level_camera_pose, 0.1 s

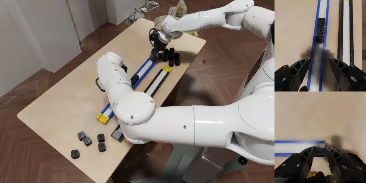R 103 759 898, -31 93 20, 54 0 84, 33. L -78 729 584, 14 95 28, 90 0 -44, 50. Camera 799, 0 78 62, 100 0 0
R526690474469593520554500584033 L481682396514595528590500456050

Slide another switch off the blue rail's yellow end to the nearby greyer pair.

R526690474469593520554500584019 L481682399515595527588500453051
